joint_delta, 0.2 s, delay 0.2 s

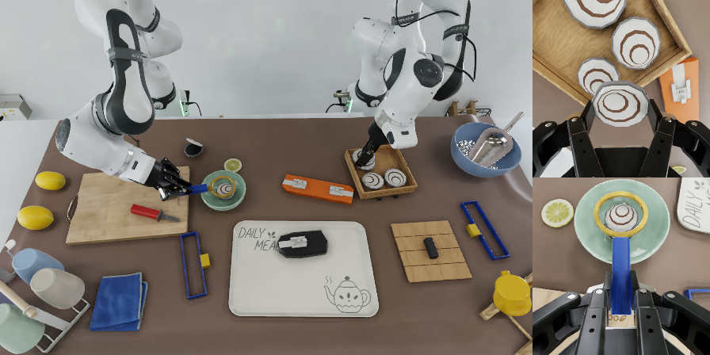R joints 23 6 -21 -126 46 117 -125, 501 -244 91, -12 61 -79, 98 20 0, 20. L joints -45 -16 27 -144 -4 126 -69, 401 278 90, -11 -16 -98, 83 -56 0, 66. Camera 1044 -44 891, -58 3 -81, 3 100 1

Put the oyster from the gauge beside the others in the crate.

R500500500500500500500480 L564436513444547480572459
